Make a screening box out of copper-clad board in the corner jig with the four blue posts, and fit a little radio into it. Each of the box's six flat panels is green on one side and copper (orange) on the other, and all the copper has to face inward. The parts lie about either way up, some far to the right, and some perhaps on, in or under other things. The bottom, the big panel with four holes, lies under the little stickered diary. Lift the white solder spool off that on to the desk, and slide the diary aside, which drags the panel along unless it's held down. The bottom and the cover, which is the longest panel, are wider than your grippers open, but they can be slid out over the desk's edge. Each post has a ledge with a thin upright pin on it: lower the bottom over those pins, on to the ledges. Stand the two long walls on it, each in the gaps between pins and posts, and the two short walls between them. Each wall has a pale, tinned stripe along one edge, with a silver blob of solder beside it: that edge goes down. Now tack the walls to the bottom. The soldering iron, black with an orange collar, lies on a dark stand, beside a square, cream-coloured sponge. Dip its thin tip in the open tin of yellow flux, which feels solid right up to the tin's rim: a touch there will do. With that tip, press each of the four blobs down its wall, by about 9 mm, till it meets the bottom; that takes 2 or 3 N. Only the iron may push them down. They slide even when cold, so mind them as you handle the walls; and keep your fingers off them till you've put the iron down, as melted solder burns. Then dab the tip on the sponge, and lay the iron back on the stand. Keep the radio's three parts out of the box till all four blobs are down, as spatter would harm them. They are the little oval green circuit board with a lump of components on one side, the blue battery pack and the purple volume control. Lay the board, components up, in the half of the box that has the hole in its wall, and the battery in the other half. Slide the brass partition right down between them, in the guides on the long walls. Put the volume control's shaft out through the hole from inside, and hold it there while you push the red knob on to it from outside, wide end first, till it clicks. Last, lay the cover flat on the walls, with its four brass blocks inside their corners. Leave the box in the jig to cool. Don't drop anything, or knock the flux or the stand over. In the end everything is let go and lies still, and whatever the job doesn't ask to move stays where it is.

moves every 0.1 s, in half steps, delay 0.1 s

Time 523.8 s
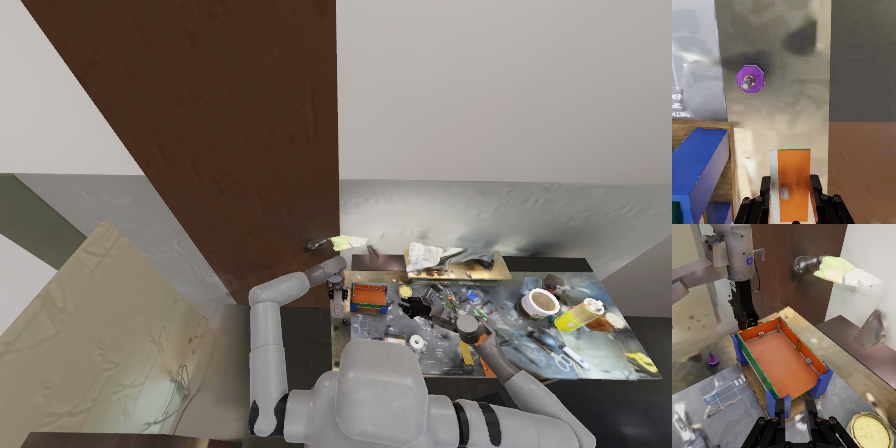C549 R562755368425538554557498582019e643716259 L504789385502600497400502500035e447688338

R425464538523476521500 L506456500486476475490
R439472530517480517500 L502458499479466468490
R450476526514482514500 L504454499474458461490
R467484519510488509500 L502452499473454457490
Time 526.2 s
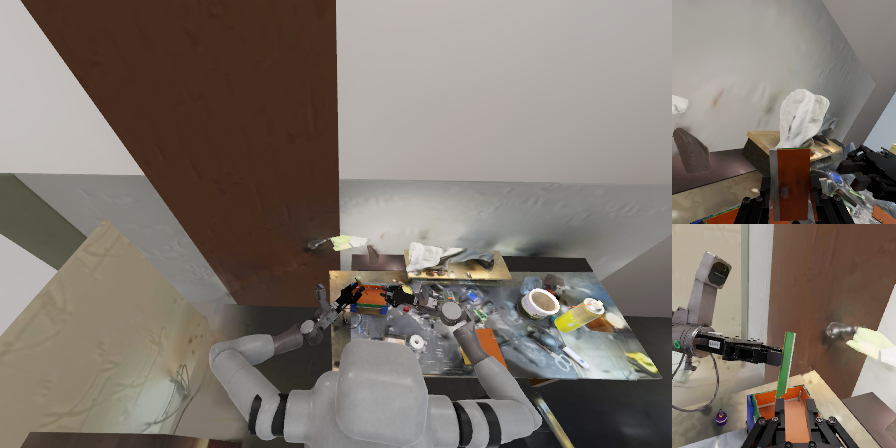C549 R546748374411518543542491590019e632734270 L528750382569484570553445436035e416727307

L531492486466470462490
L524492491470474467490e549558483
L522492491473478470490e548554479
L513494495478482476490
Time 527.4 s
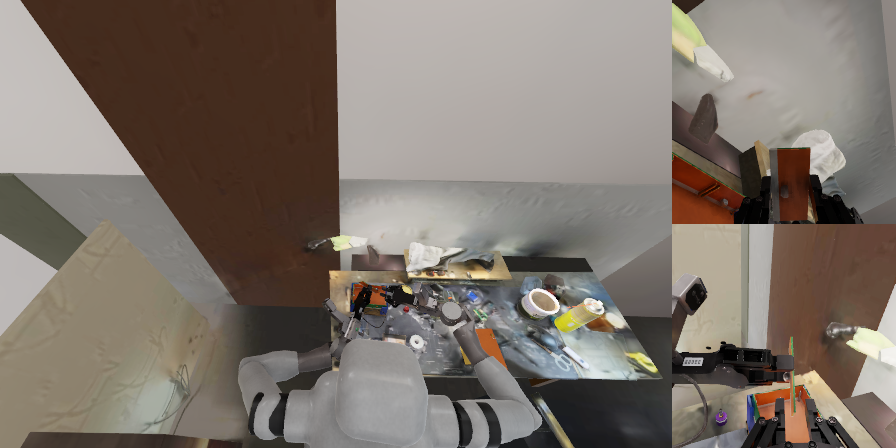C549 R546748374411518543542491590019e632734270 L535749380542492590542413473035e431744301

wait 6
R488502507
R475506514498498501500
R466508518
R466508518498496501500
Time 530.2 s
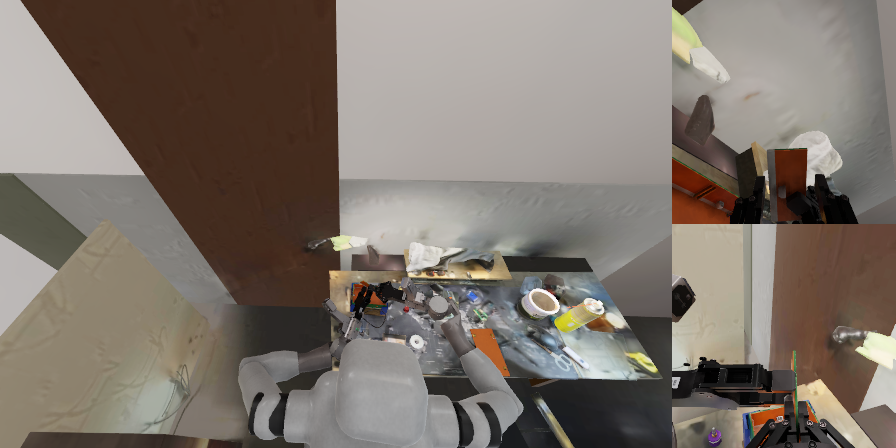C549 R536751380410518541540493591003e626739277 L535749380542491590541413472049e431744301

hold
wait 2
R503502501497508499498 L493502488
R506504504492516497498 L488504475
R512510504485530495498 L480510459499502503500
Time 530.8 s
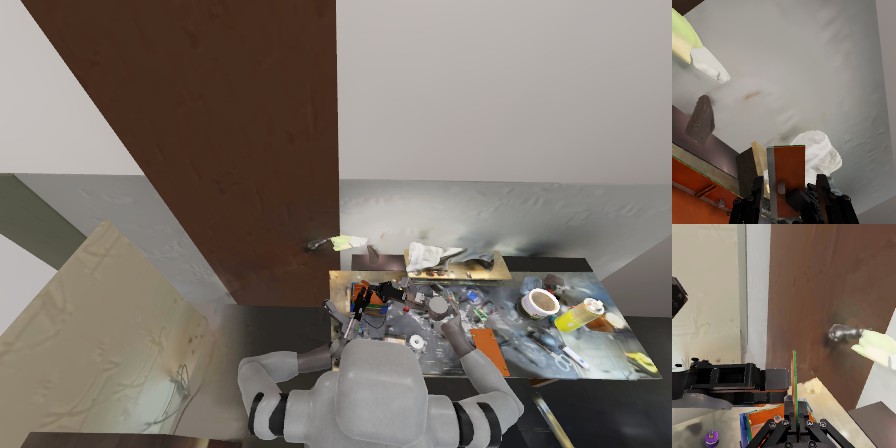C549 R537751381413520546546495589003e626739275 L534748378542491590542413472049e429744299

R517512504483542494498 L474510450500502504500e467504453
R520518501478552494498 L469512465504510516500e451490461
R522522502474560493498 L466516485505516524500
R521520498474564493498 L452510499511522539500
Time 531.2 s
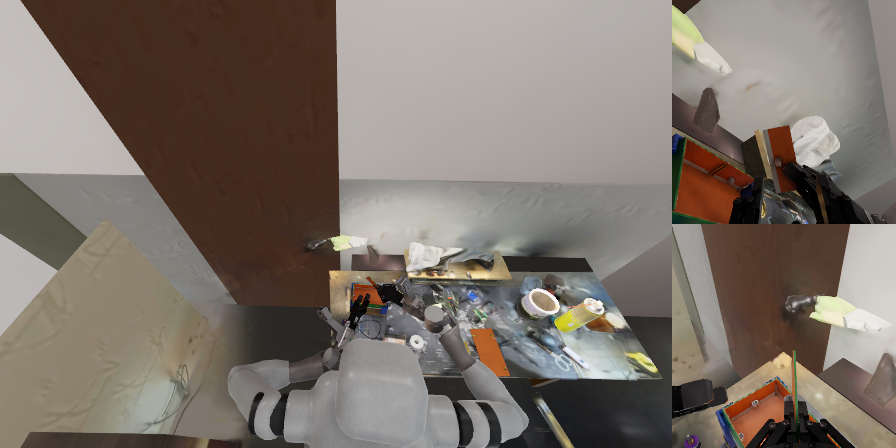C549 R544756384439535571577503564003e622743268 L528751371549494587548419467049e420740294

R521514498474564493498e395574479 L447508501516530547500
R520510496474560495498e367576490 L437508503517534555500
R518504497477558496498 L431512504519536559500
R516504492479552495498 L428506502520538561500
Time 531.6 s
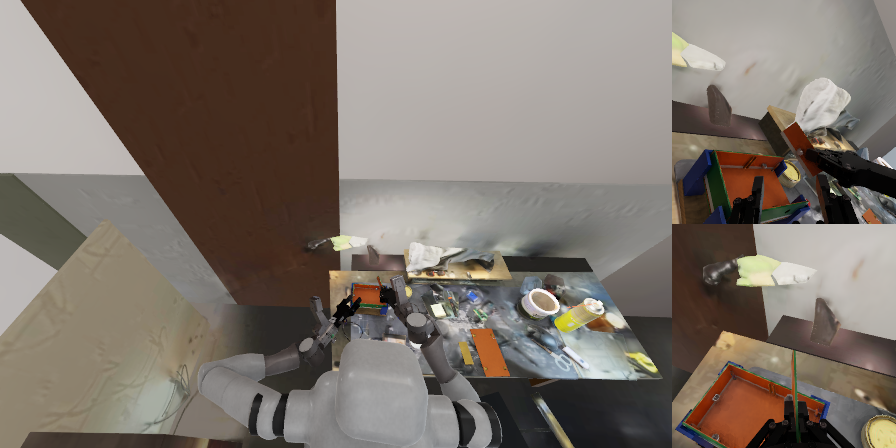C549 R552760384480553582598503522003e602754265 L518754369570507571562445445049e404722292

R511500489482544498498 L425510506518536562500
R506498489487534499498e397512512 L429504506516534556500
R506502489487528499498e420504514 L434502507516530552500
R502516493490518497498 L443498507516526545500
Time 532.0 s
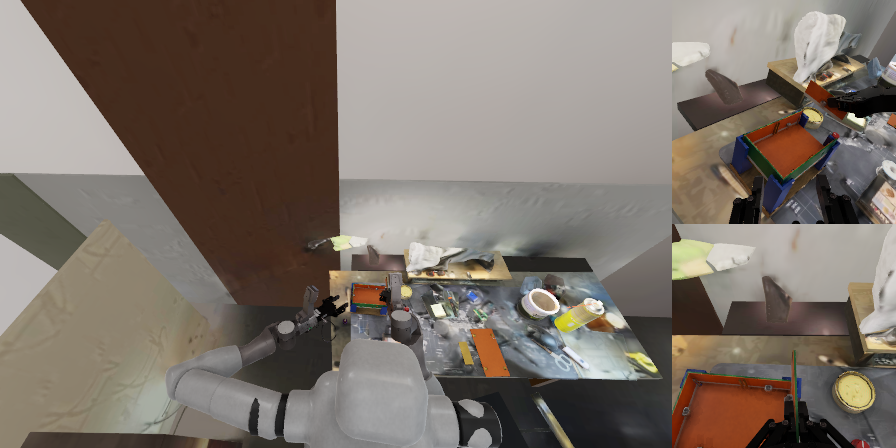C549 R557760382505562578600500494003e581759266 L505757368578532553561478424049e394705288

R495528498494508500498 L451500506511522539500
R497530499e526500501 L462498508508516531500
R497524499e540498504 L467498509508514525500
R501512502 L479496506506510515500
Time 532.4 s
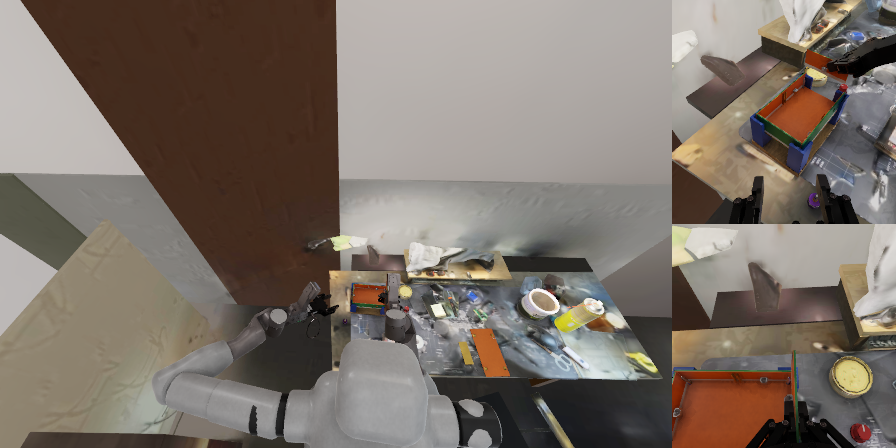C549 R556765382508564576599500490003e579759267 L498758368576547544551497414049e392699285

R498504501 L484498508504504509500
L491500505
Re515498505 L495498504
Re515498505 L497500503
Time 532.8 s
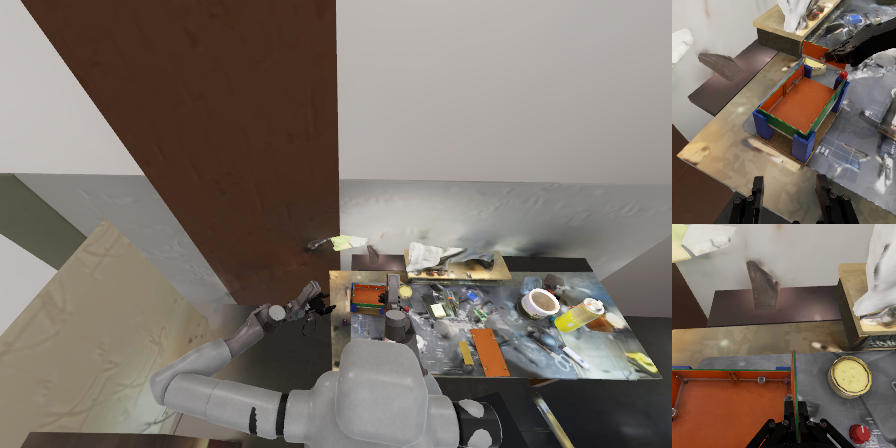C549 R556766381508564576599500490003e582759268 L496758369575550543550500413049e392698285

L497500503
hold
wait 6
R499504498504500500498
R499508496506500500498
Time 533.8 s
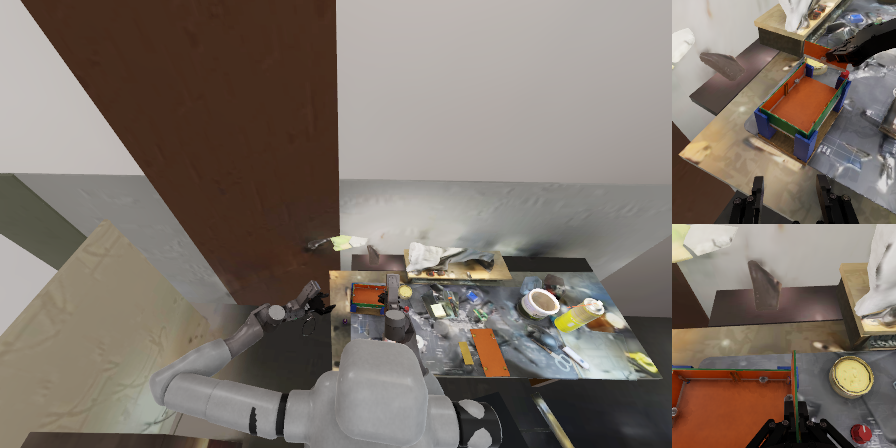C549 R556765382507563577599501490003e584759268 L496758369575550543550500413049e392698285

R502514493506500498498
R500510494508500499498e537496490
R500510494e532496494
R500510496
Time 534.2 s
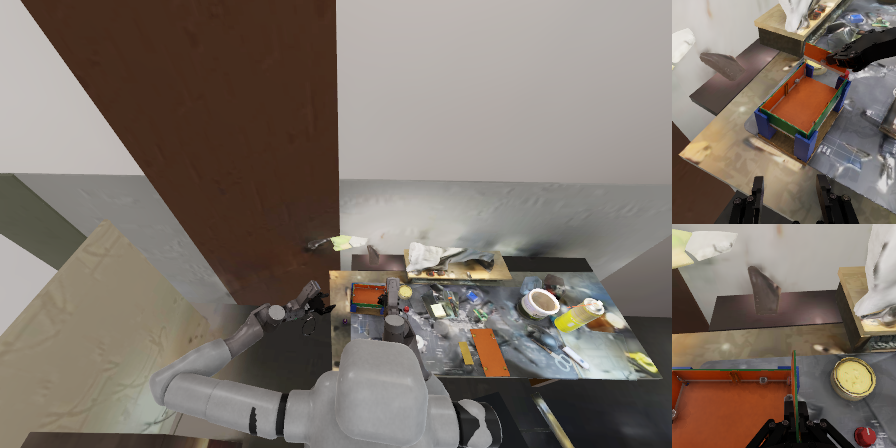C549 R556768381508559580599500490003e589759266 L496758369575550543550500413049e392698285

R499508498
R499510498
R499508496
R500506496
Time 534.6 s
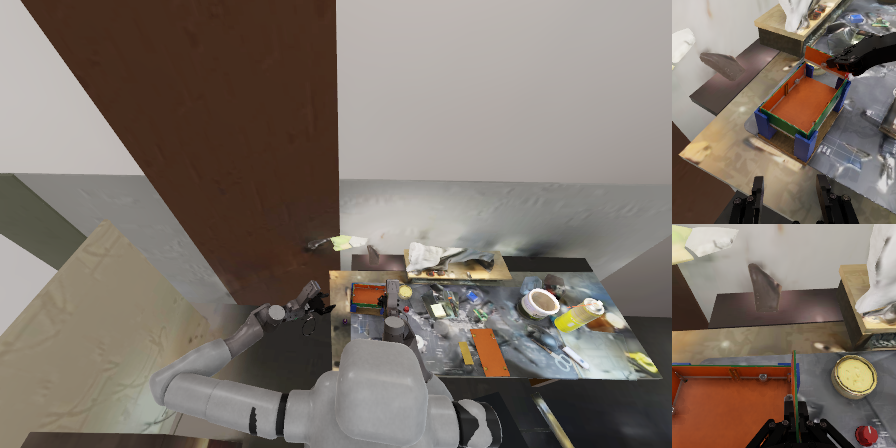C549 R556769381508559580599500490003e591758265 L496758369575550543550500413049e392698285

R500502494
R500502494
R499500498498500501498
R500500500496500500498
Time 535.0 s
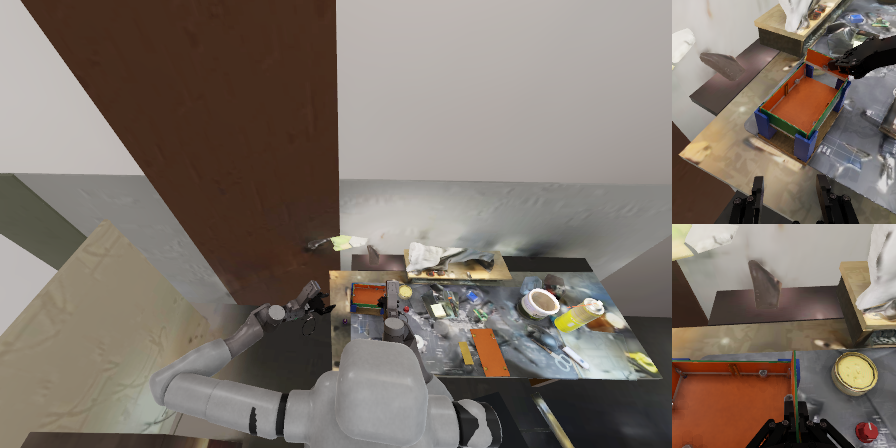C549 R556770380508560580599500490003e591758265 L496758369575550543550500413049e392698285

hold
R501500502496500501498
R501502502494500500498
R501500502494500500498
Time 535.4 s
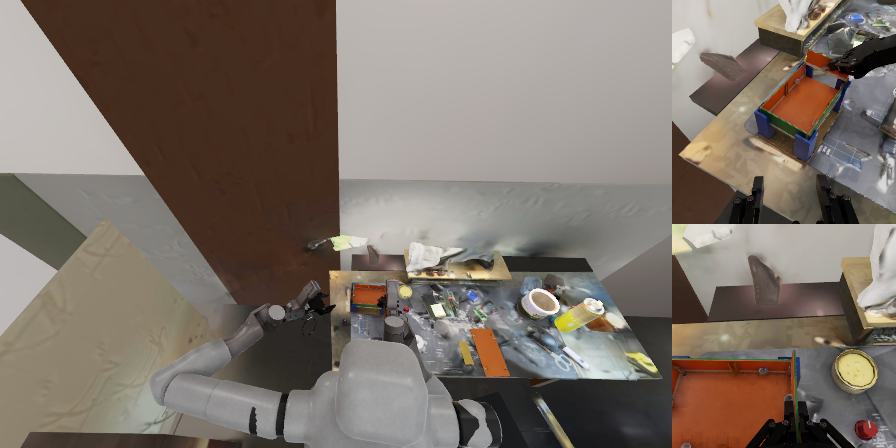C549 R556770380508563577600499490003e589759266 L496758369575550543550500413049e392698285

R499500503
R501502502498502501498e505498509
R501506502e509498507
R501506502
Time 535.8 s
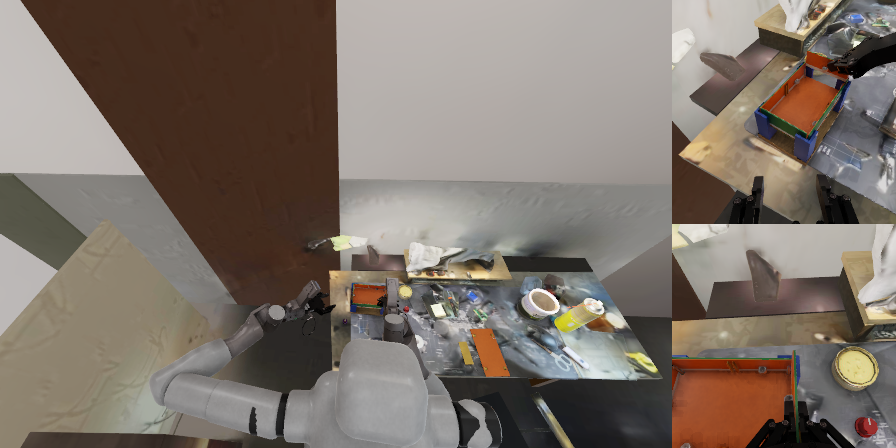C549 R556770380508564576599500489003e589759267 L496758369575550543550500413049e392698285

R501508502
R500508500
R500508500
R500506500
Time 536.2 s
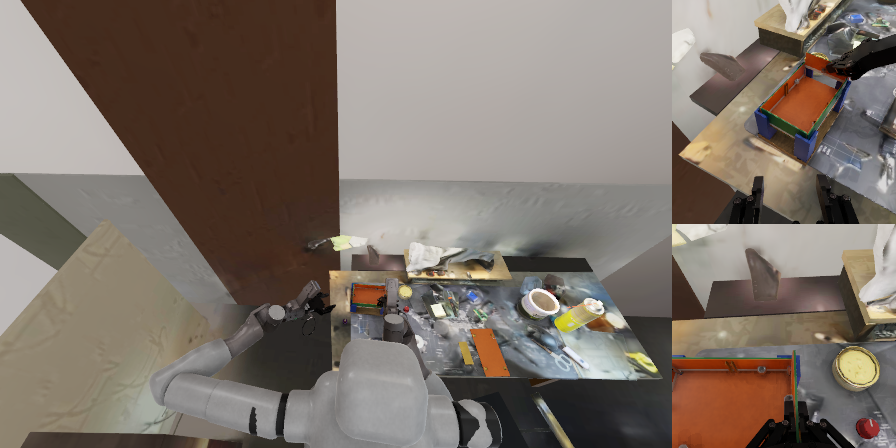C549 R556772380508564576599500490003e590758267 L496758369575550543550500413049e392698285

R500506500
R502504499
hold
hold
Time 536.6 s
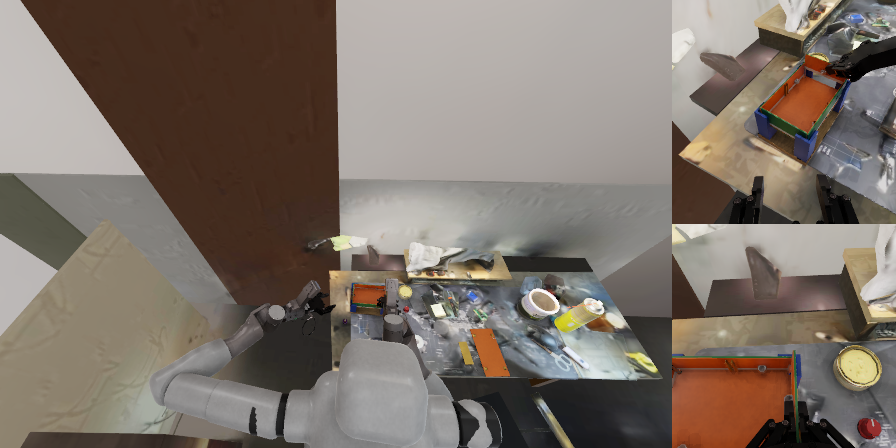C549 R556773380508564576599500490003e590758267 L496758369575550543550500413049e392698285

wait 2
R500504500
R500506500
R502510499
R502510499
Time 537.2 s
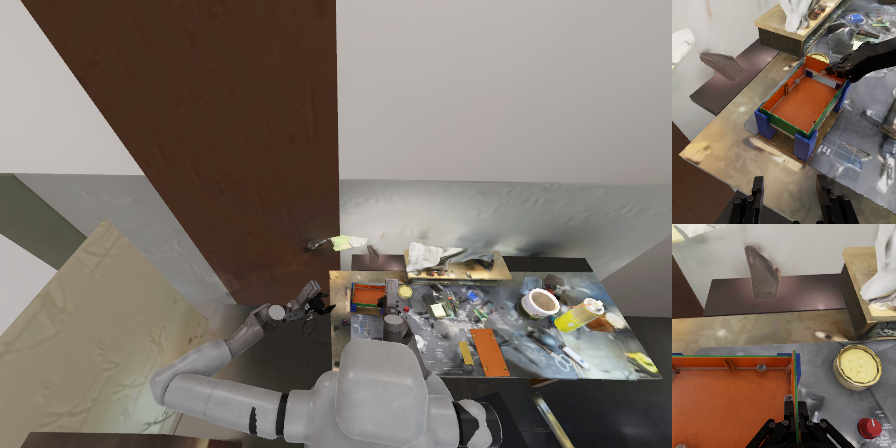C549 R556773380508564576599500490003e590758267 L496758369575550543550500413049e392698285

R502512499
R500512500
R500514500
R500514500
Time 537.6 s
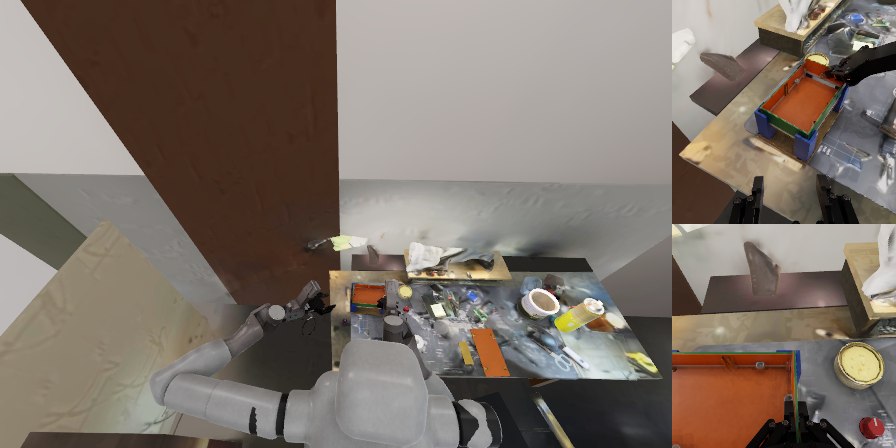C549 R556776380508564576599500490003e591758266 L496758369575550543550500413049e392698285

R500514500
R500512500
R500508500
R502506499
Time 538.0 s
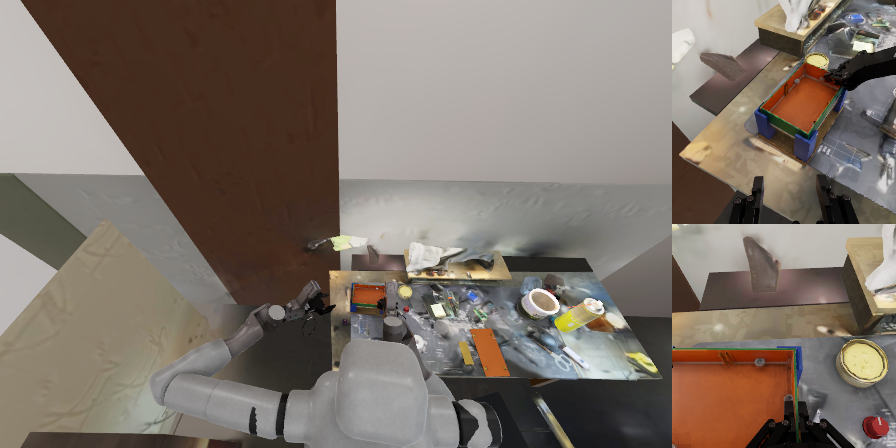C549 R556778381508564576599500490003e592758266 L496758369575550543550500413049e392698285

R502504499
R502504499
R502504499
R502504499
R502504499
R502504499
R502504499
R502504499
R502504499
R502504499
R502504499
R502504499
R502504499
R502504499500500500514
R502504499500500500513
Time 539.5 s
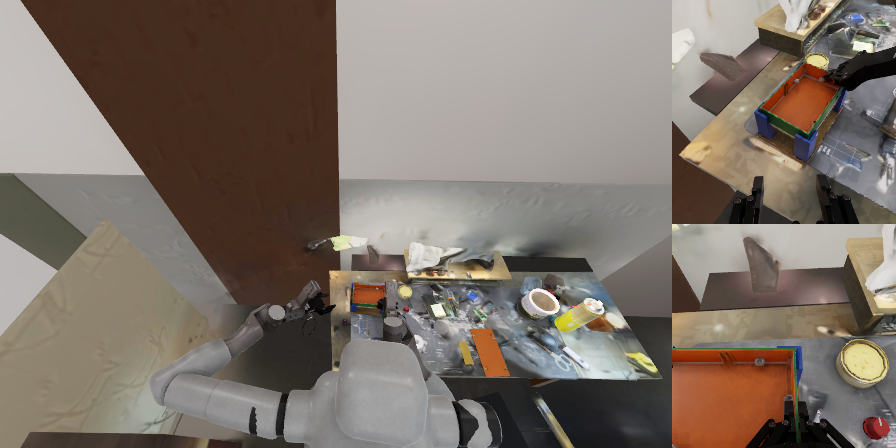C549 R556778381508564577599500490004e592758266 L496758369575550543550500413049e392698285

R501504497497500499510
R499504498
R499504498
R497504499
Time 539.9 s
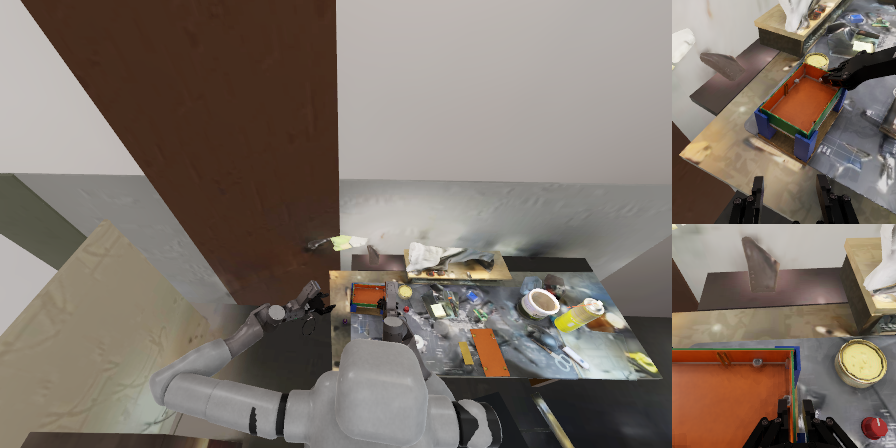C549 R556778381508564576599500489014e592758266 L496758369575550543550500413049e392698285

R497504499
R497490499
R497478499
R497458493
R497446486503498501500
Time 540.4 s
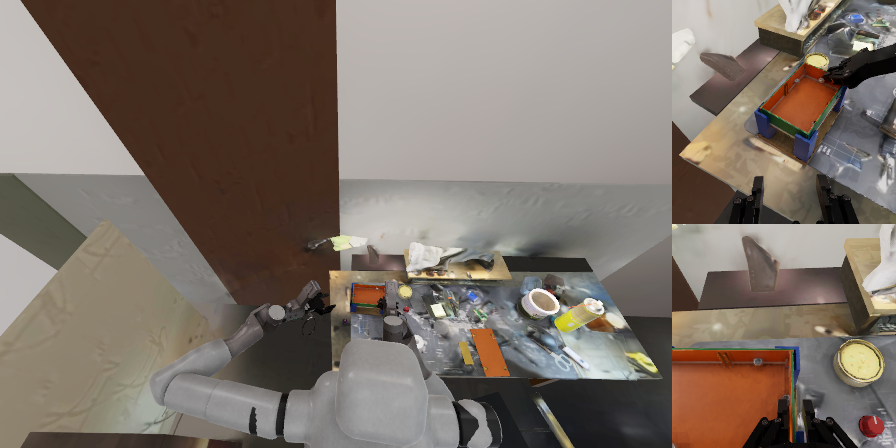C549 R557774380509565575599499490014e592758266 L496758369575550543550500413049e392698285

R506454489504490494500
R519470495505484485500
R543484505508472471500
R554488511511462461500
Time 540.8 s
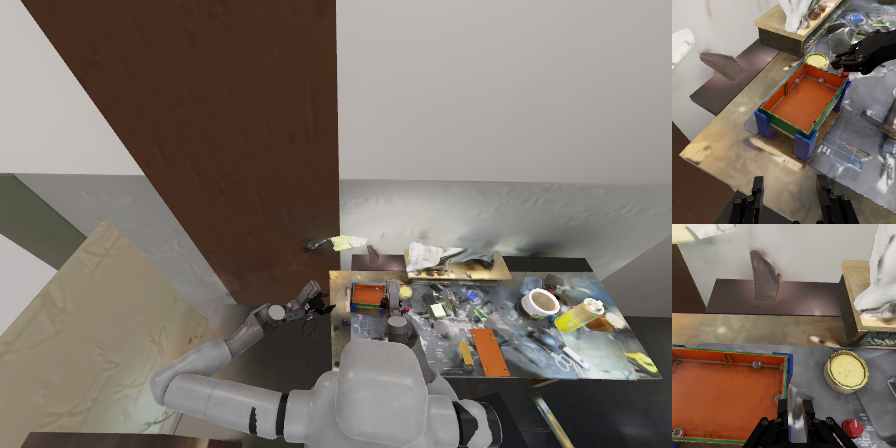C549 R559768379505561579599490502014e602753267 L496758369575550543550500413049e392698285

R572494513513456450500
R574496514513452446500e670376522
R577502511510450443500e650358516
R578500508508448443500
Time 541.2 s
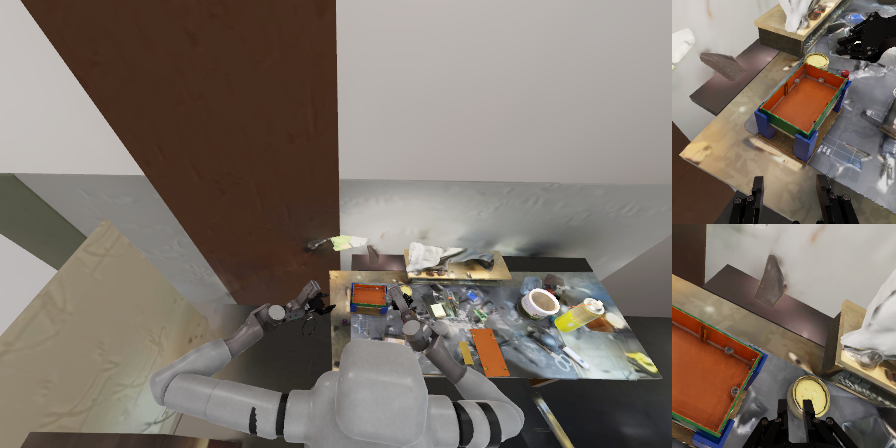C549 R572768381497554584584456532014e630734269 L496758369575550543550500413049e392698285

R579502504506448444500
R581502503505450442500
R577502500504452445506
R577502500502452445506
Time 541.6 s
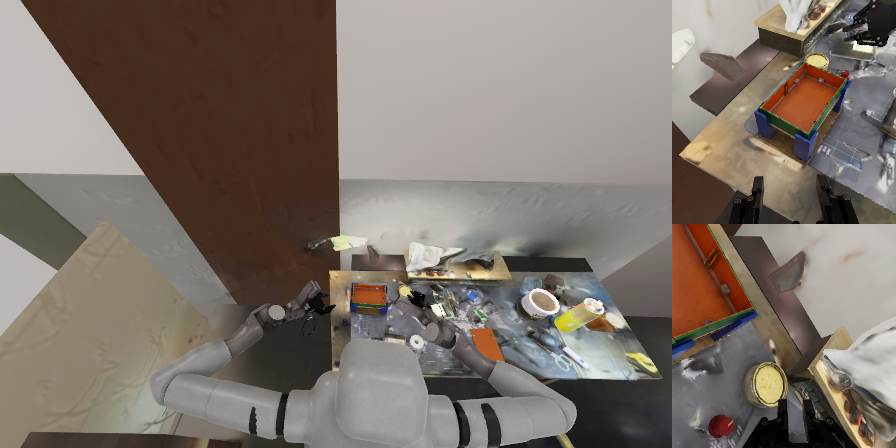C549 R585768381485554583543428555016e645710268 L496758369575550543550500413049e392698285

R577502500502452445505
R577500500502452445500
R575502499500452446500
R575500499500452444500
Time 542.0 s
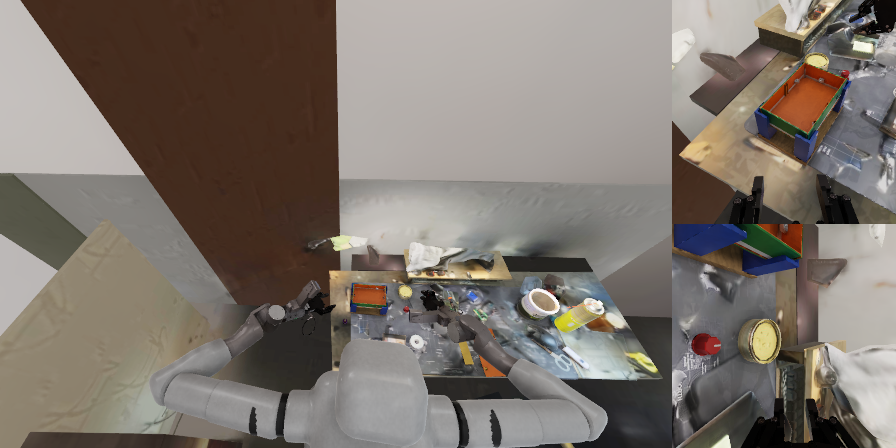C549 R598769380477561576490421561020e649698265 L496758369575550543550500413049e392698285

R573500499500454444500
R572500502500454446500
R570504503499454447506
R570506503499454447506
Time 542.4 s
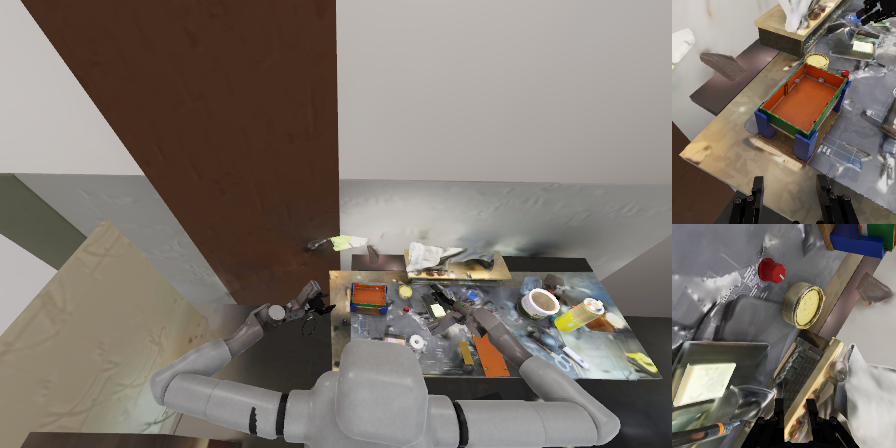C549 R612771379478572566440436549022e649694264 L496758369575550543550500413049e392698285

R566512504497454448505
R562518504497454448500
R553526505496456452500
R549532504493460455500e493538520
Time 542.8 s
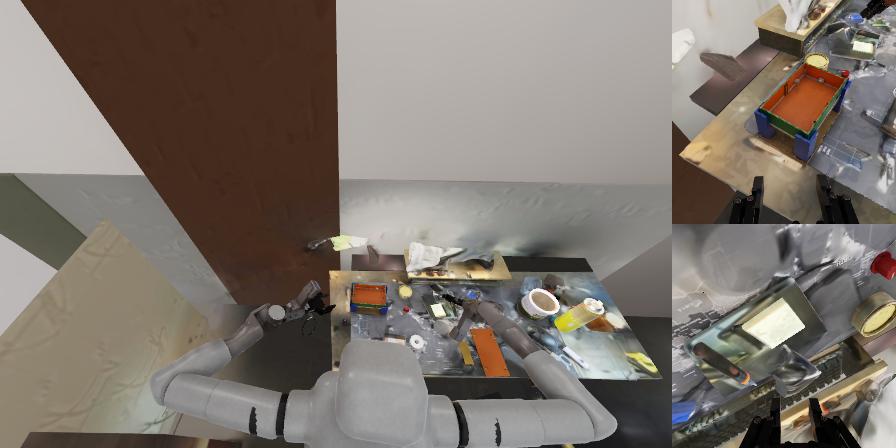C549 R625776378486581557408468523026e649697266 L496758369575550543550500413049e392698285

R541534506494468462500e492538518
R530536501495472470500
R521530498495476476500
R518522502495482481500
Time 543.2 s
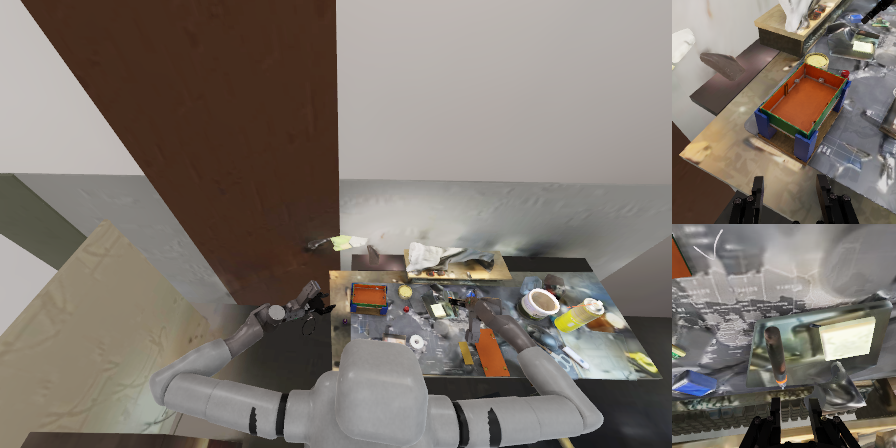C549 R634782378496586552400494503026e648702269 L496758369575550543550500413049e392698285

R510514503497488488500
R503508503500492494500
R499504503
R497502503
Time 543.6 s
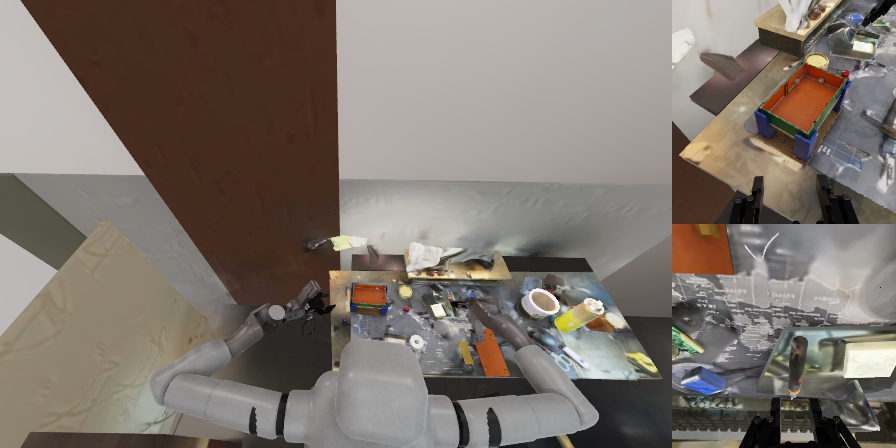C549 R636784378499587550400500497026e648703270 L496758369575550543550500413049e392698285

R496502501
R496500501
R496500501
R496500501
R496500501
R496500501
R496500501
R496500501
R496500501
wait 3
R497512503
R497526503
R498532501
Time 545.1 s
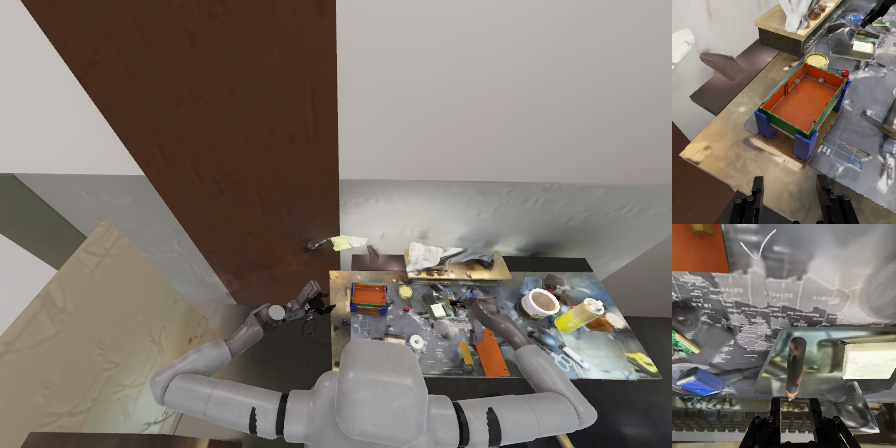C549 R635787379498586551400500496026e647704271 L496758369575550543550500413049e392698285

R500532500497502499500
R500526500
R500520500
R504514499
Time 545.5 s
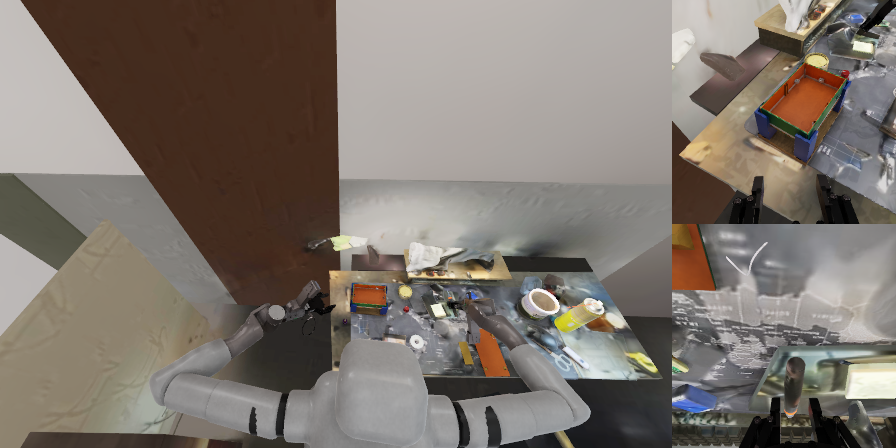C549 R635791379499587550400500497026e646707272 L496758369575550543550500413049e392698285

R501512497
R501508497498500501474
R501504497498500501474
R504502499500500500484
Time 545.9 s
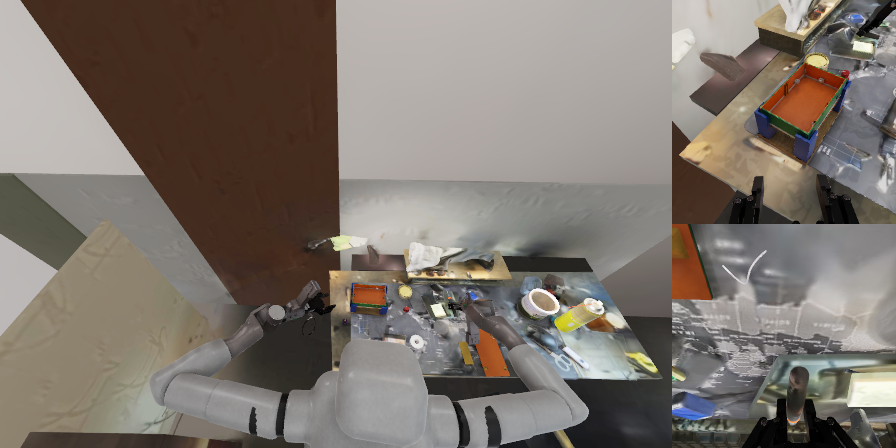C549 R634793379498587550400500497015e646707273 L496758369575550543550500413049e392698285

R504502499500500500485
R504502499500500500485
R504502499
R504502499
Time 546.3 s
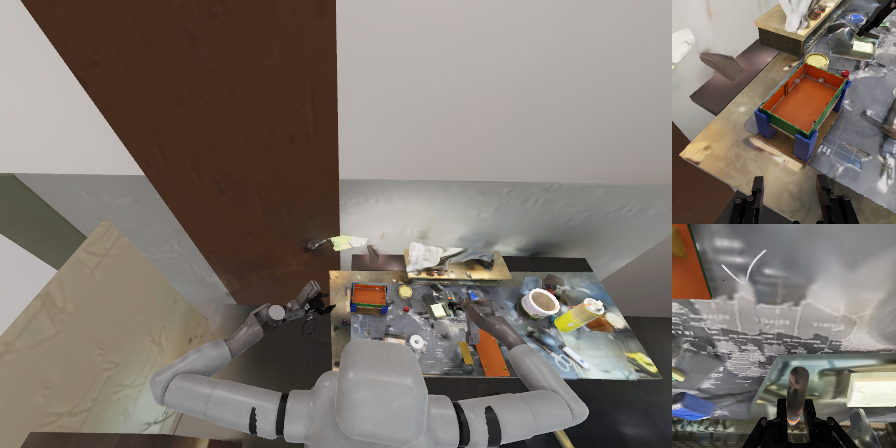C549 R634793379498587550400499497015e646707272 L496758369575550543550500413049e392698285

R504502499
R504502499
R504502499
R504502499
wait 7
R504486499
R504472499
R500444500
R495424504501502502490
R484424508501510513490
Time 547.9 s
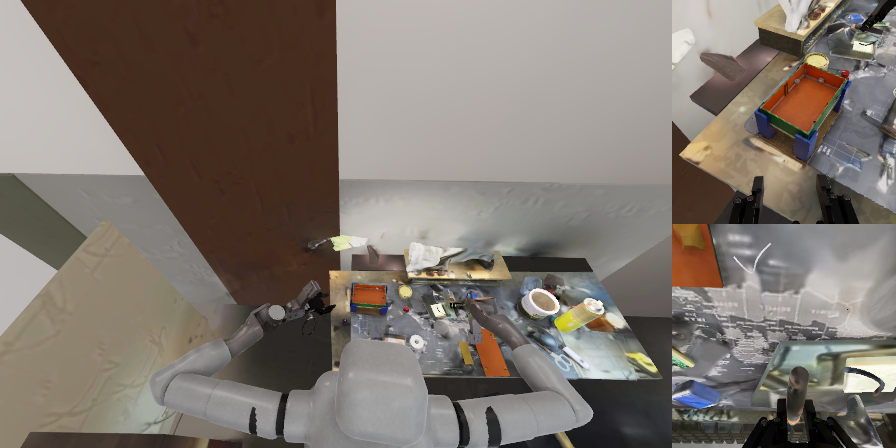C549 R635785378498587549400499498015e647705271 L496758369575550543550500413050e392698285

R471436509501516523490
R454452509499524537490
R445460508499532546490
R437470510494538552490
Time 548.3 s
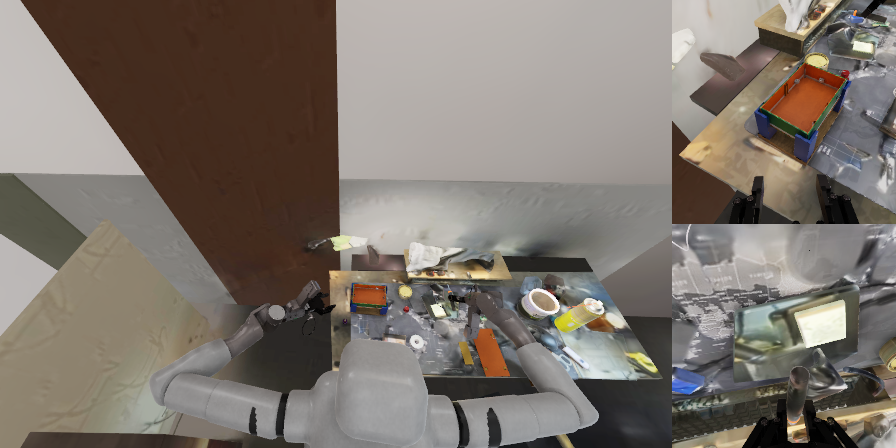C549 R625775380484586549405474516015e648703271 L496758369575550543550500413050e392698285

R433474509491540555490
R430478512490542557490
R430482512488542556490
R429484511485542555490
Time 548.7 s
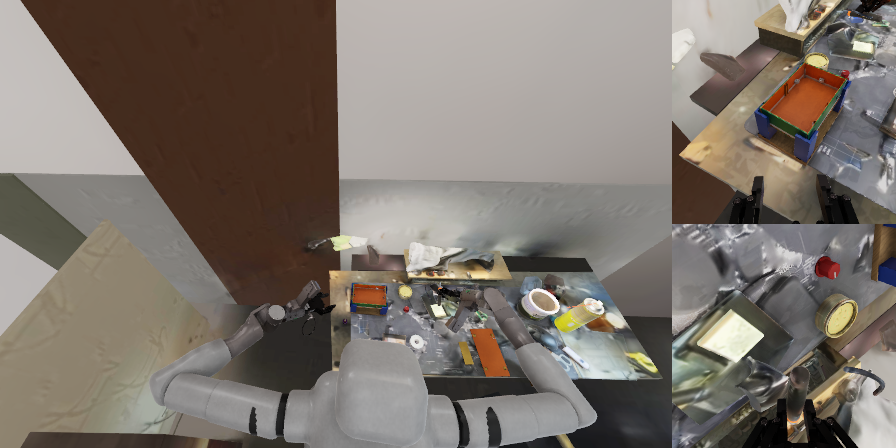C549 R612770382466579551433442545015e647704271 L496758369575550543550500413050e392698285

R426484509485542555490
R425486510485540555490e492530495
R424488508483540556490e491536493
R424492508482540559490
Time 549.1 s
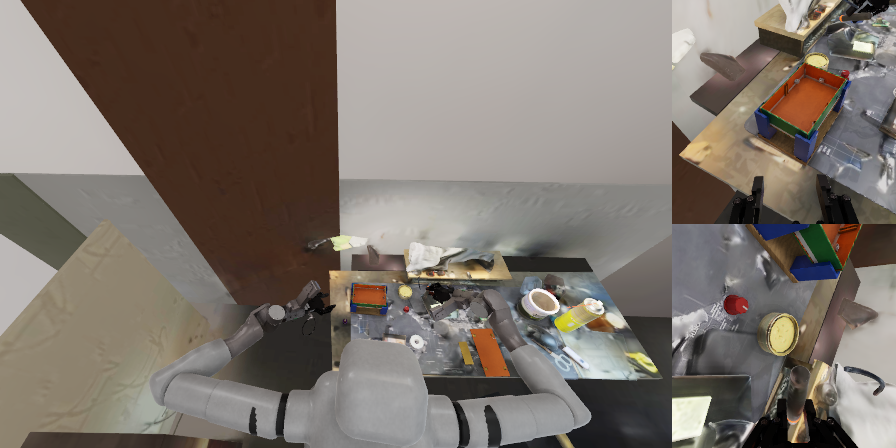C549 R598767385453568556478430568015e646709270 L496758369575550543550500413050e392698285

R426494508481540557490
R433498509481538550490
R436498508482534548490
R447498508484528543490
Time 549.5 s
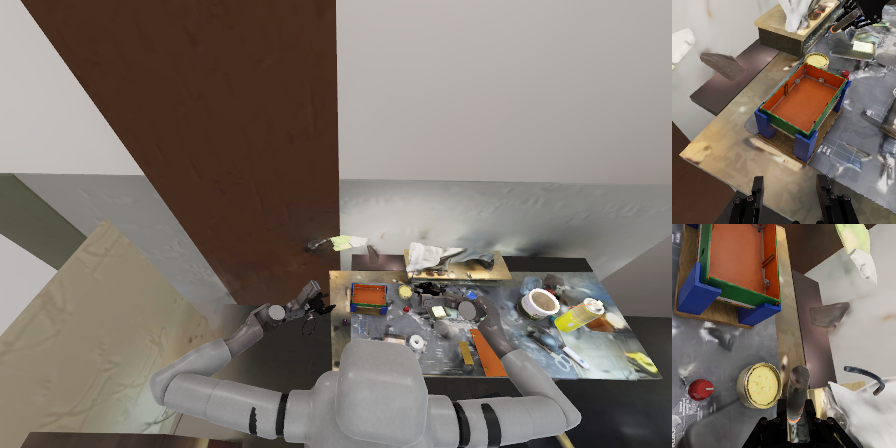C549 R585767387446557562525440576015e644715270 L496758369575550543550500413050e392698285

R453498506486524536490
R464502508489520528490e481540495
R468506506492516524490e479540495
R483518507496510517490
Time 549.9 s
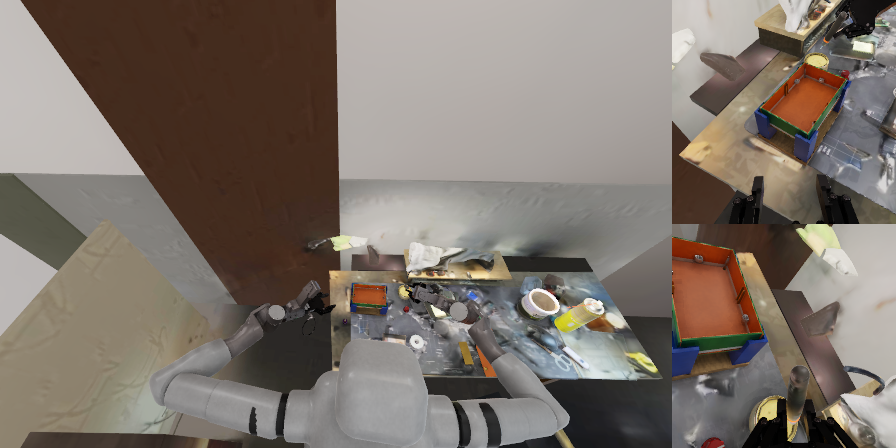C549 R578768389445551566548454575015e641721269 L496758369575550543550500413050e392698285

R495526508498504507490
R503526507
R500520504
R500512504
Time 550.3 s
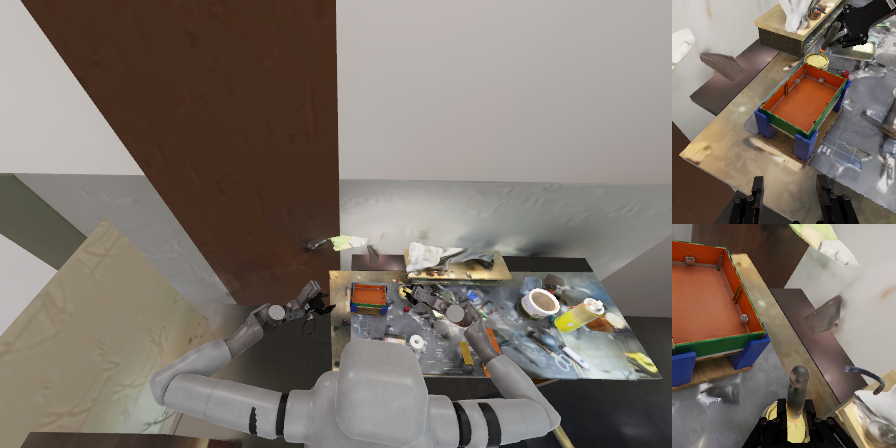C549 R578774389445551566550457575015e639725269 L496758369575550543550500413050e392698285

R497508503
R498510501
R500512500
R501510497
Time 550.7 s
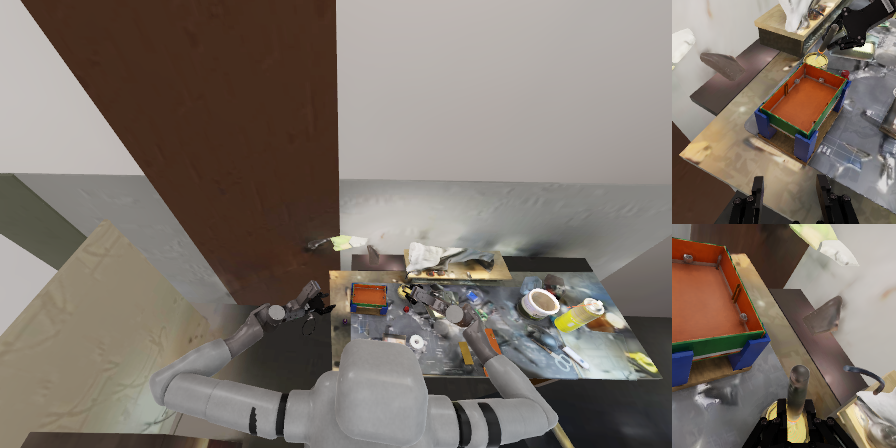C549 R578774390444549567550456574015e638726270 L496758369575550543550500413050e392698285

R501510497
R501508497
R501508497
R501508497
R501508497
R501508497
R501508497
R501508497
R501508497
R501508497
R501508497
R501508497
R499498496
R499490496
R493470492
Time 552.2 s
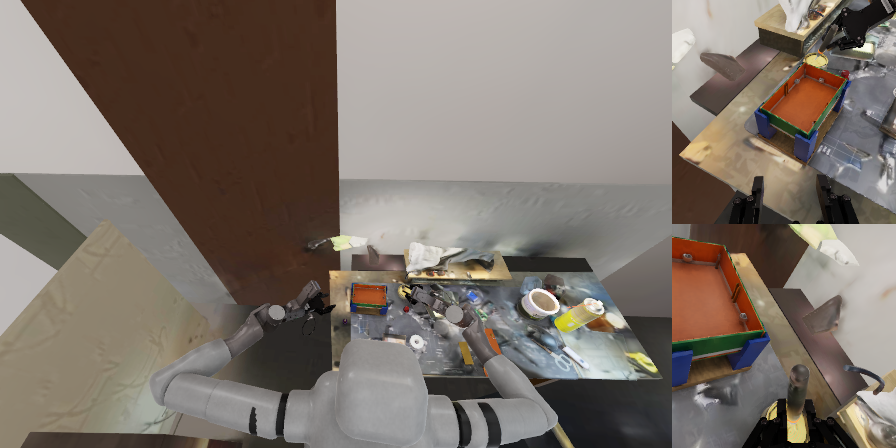C549 R578774390445550567551456574015e638726270 L496758369575550543550500413050e392698285

R488454492499500503490
R457434495495500515490
R430428497489502526490
R399416499486502536490
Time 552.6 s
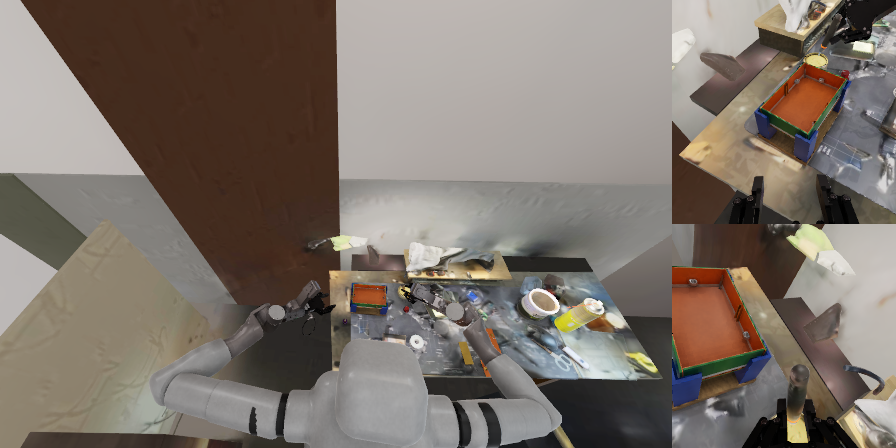C549 R571765388442549565555466576015e638726271 L496758369575550543550500413050e392698285

R383412498483502539490
R373430498480502542490e440568534
R371450501476504544490e423578534
R381472497475502540490
